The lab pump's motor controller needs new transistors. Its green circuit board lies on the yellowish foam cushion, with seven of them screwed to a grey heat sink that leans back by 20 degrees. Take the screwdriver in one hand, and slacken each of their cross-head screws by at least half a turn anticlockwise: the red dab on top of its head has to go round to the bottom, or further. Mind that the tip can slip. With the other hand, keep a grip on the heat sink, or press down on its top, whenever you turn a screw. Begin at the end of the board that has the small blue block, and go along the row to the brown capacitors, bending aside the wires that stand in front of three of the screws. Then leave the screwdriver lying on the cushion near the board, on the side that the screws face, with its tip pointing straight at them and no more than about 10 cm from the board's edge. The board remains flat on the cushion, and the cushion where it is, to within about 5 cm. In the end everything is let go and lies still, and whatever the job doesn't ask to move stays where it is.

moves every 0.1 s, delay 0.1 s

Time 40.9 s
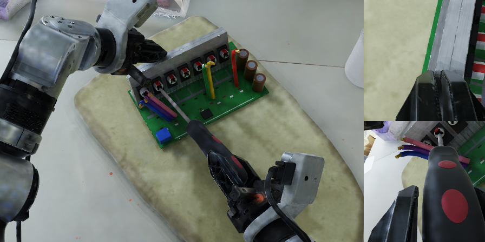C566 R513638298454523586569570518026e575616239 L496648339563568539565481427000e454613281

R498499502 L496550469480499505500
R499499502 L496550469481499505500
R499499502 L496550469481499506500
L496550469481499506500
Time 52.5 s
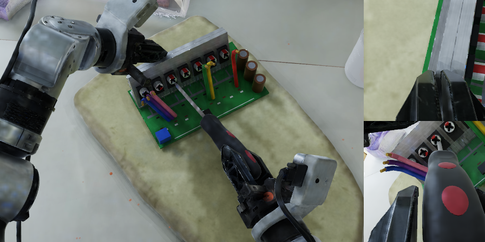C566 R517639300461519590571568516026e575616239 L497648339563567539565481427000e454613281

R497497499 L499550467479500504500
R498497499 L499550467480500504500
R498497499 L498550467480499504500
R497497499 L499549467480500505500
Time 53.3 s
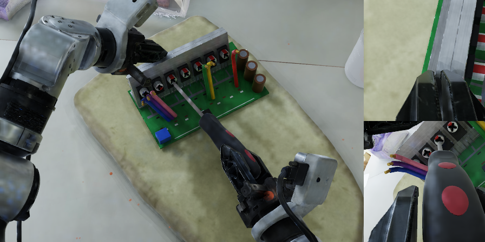C566 R517638300460519590570570516026e575616239 L497648339563568538566481427000e454613281

L499549467480500504500
L499550467480500504500
L499550467480500504500
R500500500500501500490 L498550467480500504500
R501500500499503499490 L498550467480500504500
R501500501 L499550467480500504500
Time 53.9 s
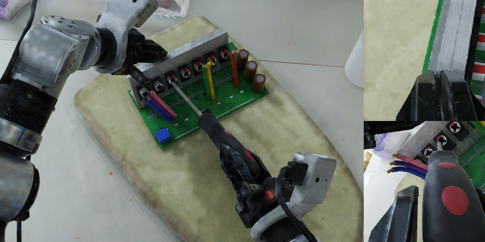C566 R517638300460519590570569517026e575616239 L497648339563568539565481427000e454613281

R499499501 L498550467480500504500
R498499501 L498550467480500504500
R499500501 L499550467480500504500
R499501501 L498550467480500504500
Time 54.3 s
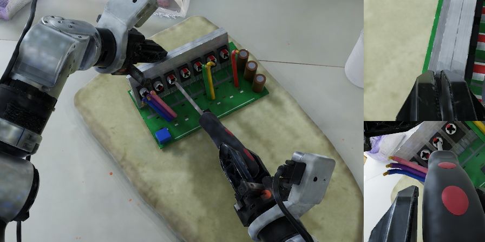C566 R517638300462520590571569515026e574617240 L497648339563568539565481427000e454613281

R499501502 L498550467480500504500
L499550467480500504500
L498550467480499504500
L498550467480499504500
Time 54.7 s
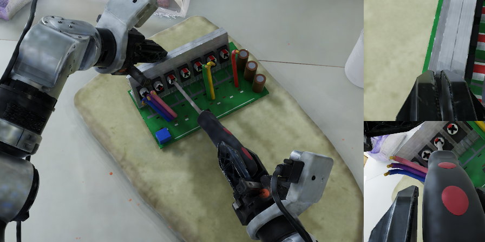C566 R516638300462519590571569515026e574618240 L497648339563568539565481427000e454613281

L498550467479500504500
L498550467479500504500
L498550467479500504500
L499550467480500505500
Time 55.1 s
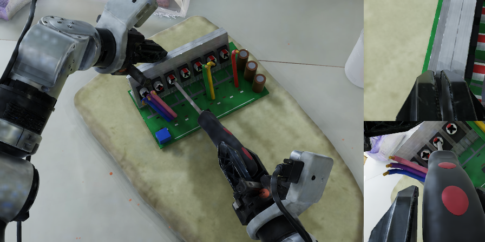C566 R516638300462520590571569515026e574618240 L497648339563567539565481427000e454614281

L498550467480500505500
R501500501500499501490 L498550467480500505500
R502500501501498501490 L499550467480500505500
R501501502 L498550467480500505500
R500501502 L498550467480500505500
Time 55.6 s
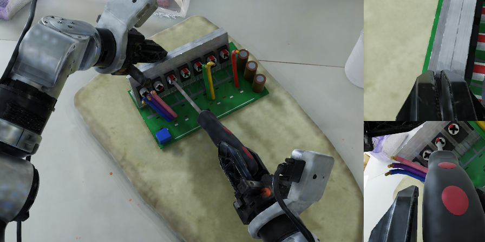C566 R516638301460519590570569517026e574617240 L497648339563567539565481427000e454614281

R499502503501499499490 L499550467480500504500
R499501503502499497490 L498549467480500504500
R498500503508495488490 L498550467480500504500
R498499502514492479490 L499550467479500504500
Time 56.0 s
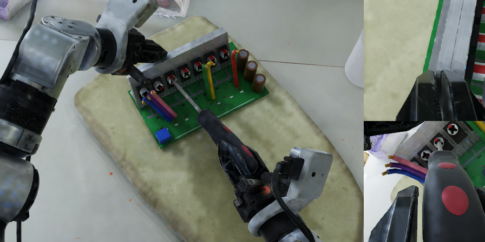C566 R516638302460518590572567519026e574617240 L497648339563567539565481427000e454614281

R498499500519488471490 L498550467479500504500
R498500500522486467490 L498550467479500505500
R498500500524486464490 L499549467480500505500
R498500499524486464490 L499549467480500504500
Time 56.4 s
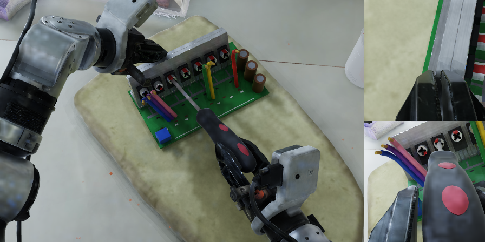C566 R515638301453515587585533541026e575613241 L497648339563568538565481427000e454613281

R498500499524486464490 L499549467480500504500
R498501499524485464490 L499549467480500504500
R499501500524486464490 L499550467480500504500
R499501500524486464490 L499549467480500504500
